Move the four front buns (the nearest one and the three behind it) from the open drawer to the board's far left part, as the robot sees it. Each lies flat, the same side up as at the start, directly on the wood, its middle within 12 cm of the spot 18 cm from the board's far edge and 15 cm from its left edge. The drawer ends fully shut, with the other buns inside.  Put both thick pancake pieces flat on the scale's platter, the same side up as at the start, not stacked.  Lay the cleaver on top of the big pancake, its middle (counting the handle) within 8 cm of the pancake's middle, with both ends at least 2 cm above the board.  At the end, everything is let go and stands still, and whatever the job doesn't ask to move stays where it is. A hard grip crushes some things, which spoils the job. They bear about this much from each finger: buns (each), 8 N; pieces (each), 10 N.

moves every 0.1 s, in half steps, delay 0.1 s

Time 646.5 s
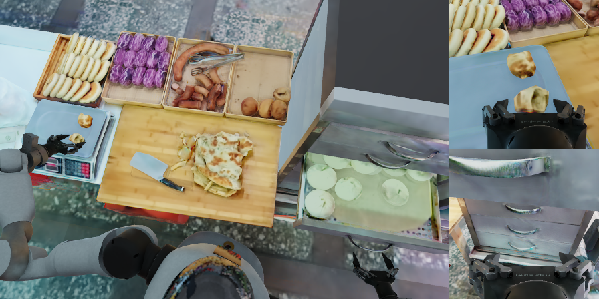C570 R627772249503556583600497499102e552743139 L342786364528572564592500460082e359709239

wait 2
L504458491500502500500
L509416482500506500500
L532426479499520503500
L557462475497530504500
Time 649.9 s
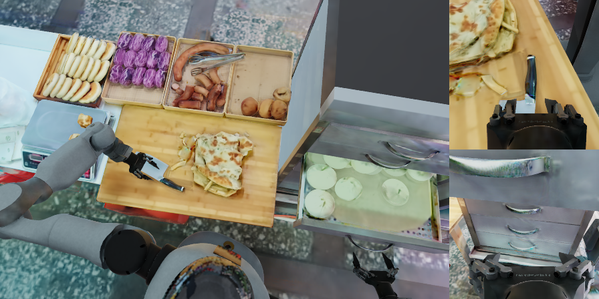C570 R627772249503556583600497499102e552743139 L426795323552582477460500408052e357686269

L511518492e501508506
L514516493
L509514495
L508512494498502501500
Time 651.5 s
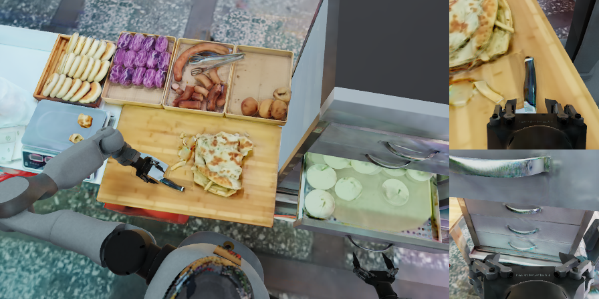C570 R627772249503556583600497499102e552743139 L431802320551583476457501410052e359686274

L518522486
L511518490
L506522494
L504526495
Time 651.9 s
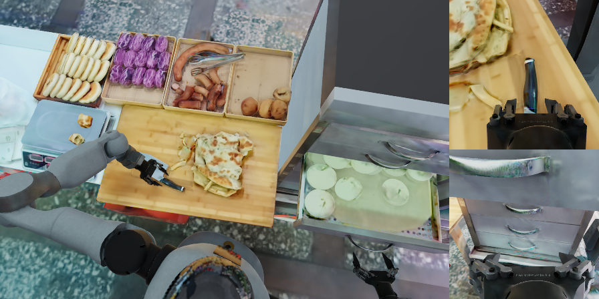C570 R627772249503556583600497499102e552743139 L434806319551583476457501410052e360686278

L501518497
L499506498
L500500500500498500460
L502498499500498500460
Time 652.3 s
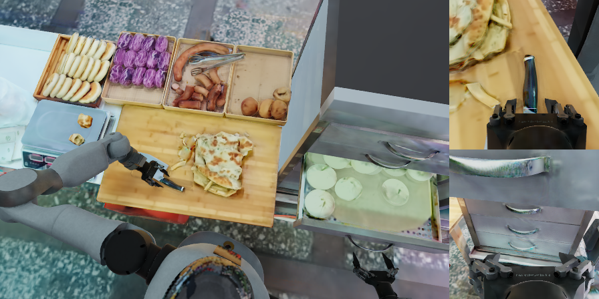C570 R627772249503556583600497499102e552743139 L434809318551583476457500410047e361685280

L502498499500498500460
L502500499500500500473
L500500500500500500473
L500500500500500500473
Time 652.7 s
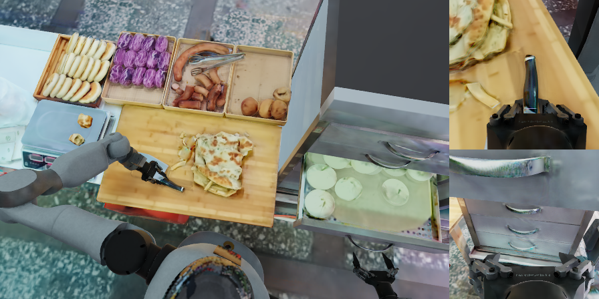C570 R627772249503556583600497499102e552743139 L434809318551583476457500410028e360685279

L500482500
L500464500
L506446506
L508440507
L514430509
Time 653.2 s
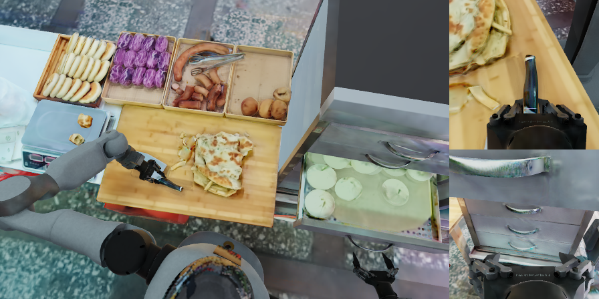C570 R627772249503556583600497499102e552743139 L434801317550583476457499410028e359687274

L518422509e492520464
L522430511e495518473
L519444510
L510470506
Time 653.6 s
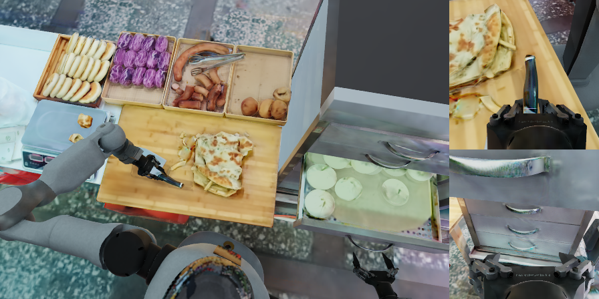C570 R627772249503556583600497499102e552743139 L436788318550583476457500410028e357689268

L506488503
hold
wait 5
L523498508500492500490
L543500513500486500490
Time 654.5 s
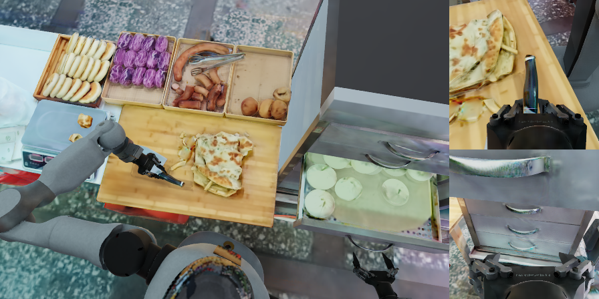C570 R627772249503556583600497499102e552743139 L438786319551583477459500409028e357690268

L564500514500482500490
L568500514500480500490
L570500513500480500490
L570502513500480500490
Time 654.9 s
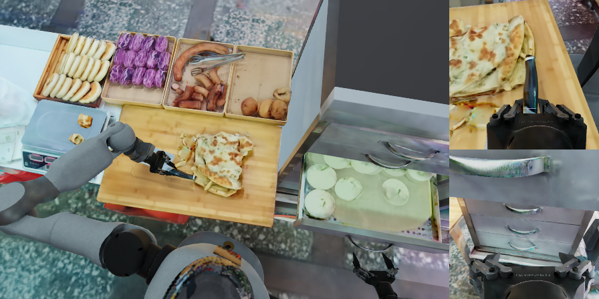C570 R627772249503556583600497499102e552743139 L450786323554583485473500404028e358689272

L573502514500478500490
L570500513500480500490
L569500511500480500490
L568502514500478500490
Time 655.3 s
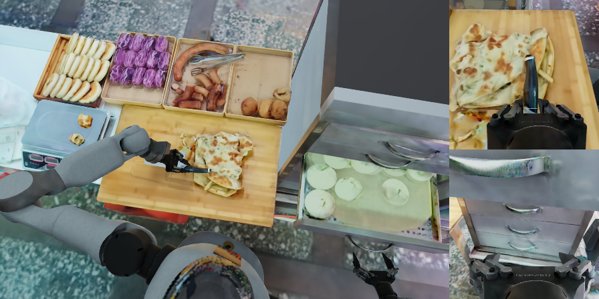C570 R627772249503556583600497499102e552743139 L465786327556583494490500401028e361687281

L568502514500480500490
L568502514500480500490
L568502514500480500490
L566504510501480502490
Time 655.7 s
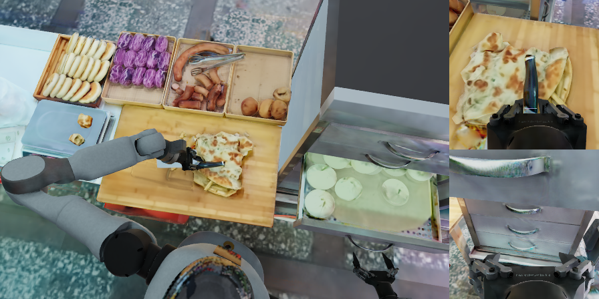C570 R627772249503556583600497499102e552743139 L480785331556582504507500400028e367684292

L567506512501480502490
L568504514500480500490
L560504516500482500490
L539504509501490502490
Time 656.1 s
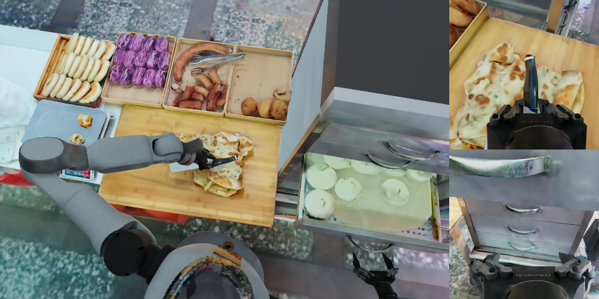C570 R627772249503556583600497499102e552743139 L494786334555583513523500403028e376681305

L525516509e538482537
L520524512500498500490e537482535
L516524514502496499490
L513520511
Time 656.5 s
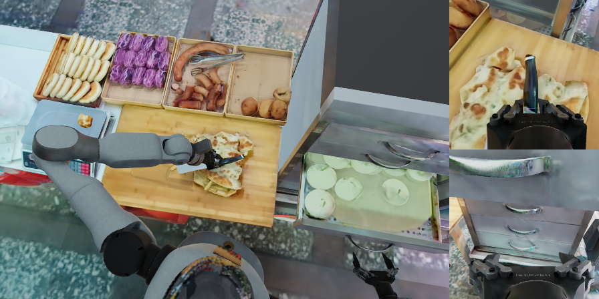C570 R627772249503556583600497499102e552743139 L500789336554583515526500404028e383678312

L512518505
L510514506e526488520
L509512509501498502490e525484518
L506510508
